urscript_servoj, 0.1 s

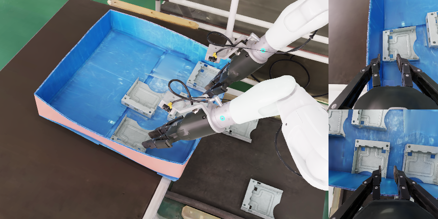R joints 142 -79 -103 66 -89 -71 141, 611 -85 324, 52 8 -85, 10 -99 -4, 28. L joints -137 78 110 -73 119 68 -159, 705 166 334, 74 14 -66, 0 -98 -21, 39. Camera 431 698 1239, 24 -57 -79, -92 -39 0
servoj([2.4819, -1.3802, -1.7932, 1.1572, -1.5452, -1.2397, 2.4625]) # right
rq_move(181) # right
servoj([-2.3903, 1.3654, 1.9222, -1.2827, 2.0746, 1.1883, -2.7678]) # left
rq_move(154) # left

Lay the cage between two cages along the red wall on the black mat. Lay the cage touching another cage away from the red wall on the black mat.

servoj([2.4544, -1.4000, -1.7980, 1.1362, -1.5667, -1.2264, 2.5504]) # right
servoj([-2.3357, 1.3834, 1.9375, -1.2550, 2.1450, 1.1726, -2.8458]) # left
rq_move(153) # left
